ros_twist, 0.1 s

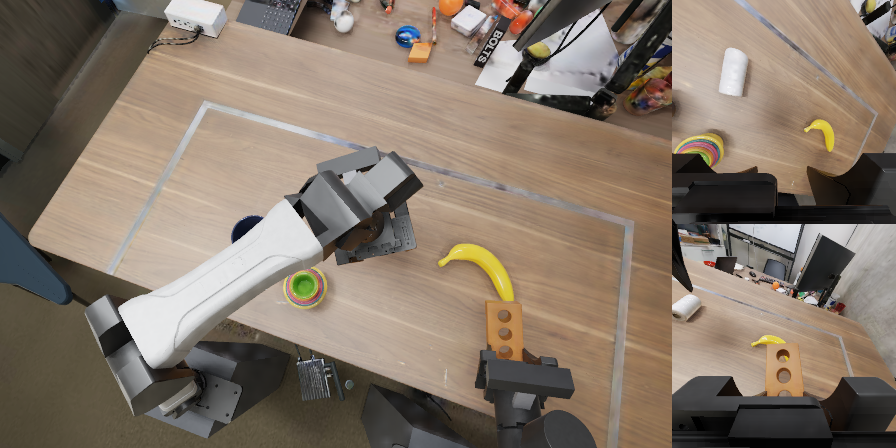R 242 -263 134, 89 6 -46, 20 -95 26, 45. L 328 -24 176, 32 -21 -92, 43 -84 34, 74. Camera 160 2 770, 30 10 -95, 32 -95 0

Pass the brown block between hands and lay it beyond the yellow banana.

right_twist: {linear: {x: 0.053, y: -0.261, z: -0.072}, angular: {x: 0.20, y: 0.08, z: -0.12}}
right_gripper: {position: 0.039}
left_twist: {linear: {x: 0.172, y: 0.192, z: -0.121}, angular: {x: 0.37, y: 0.07, z: -0.21}}
left_gripper: {position: 0.074}
